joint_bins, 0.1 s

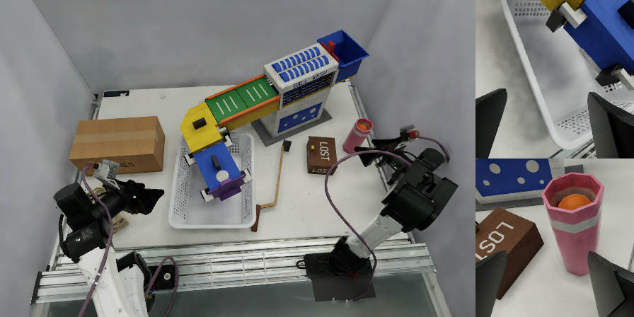R joints -48 102 40 49 -74 -2, 356 -462 125, 90 43 -6, 41 -89 -19, 83. L joints 27 33 36 -36 61 4, 206 244 212, 76 -59 -27, -46 -78 42, 83. Camera -141 10 932, 51 -3 -86, -7 -100 -1

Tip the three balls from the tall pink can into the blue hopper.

130 135 129 136 131 128 255 128 129 128 129 128 128 255
